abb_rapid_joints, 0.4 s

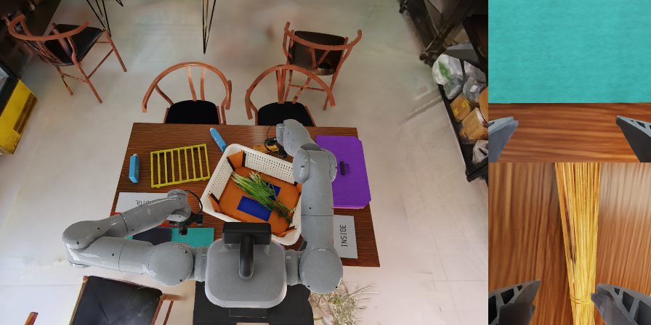R joints -160 90 99 -61 84 1 31, 602 -145 85, 31 6 -95, 94 10 32, 46. L joints 167 7 -133 -132 41 -30 -60, 225 262 31, 1 -1 -100, -4 100 -1, 79. Camera -129 -13 1305, 46 3 -89, 4 -100 -2
T_ROB_R: MoveAbsJ [-160.0,89.8,99.1,-61.4,83.6,1.1,30.7], vmax, fine, tool0;
T_ROB_R: g_MoveTo 46.3;
T_ROB_L: MoveAbsJ [166.8,6.6,-132.9,-132.4,40.7,-30.1,-60.0], vmax, fine, tool0;
T_ROB_L: g_MoveTo 78.7;

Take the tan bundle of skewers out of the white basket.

T_ROB_R: MoveAbsJ [-139.5,84.4,107.1,-86.0,94.6,14.7,29.0], vmax, fine, tool0;
T_ROB_R: g_MoveTo 52.1;
T_ROB_L: MoveAbsJ [159.9,10.7,-121.2,-130.9,42.9,-26.4,-55.6], vmax, fine, tool0;
T_ROB_L: g_MoveTo 78.8;
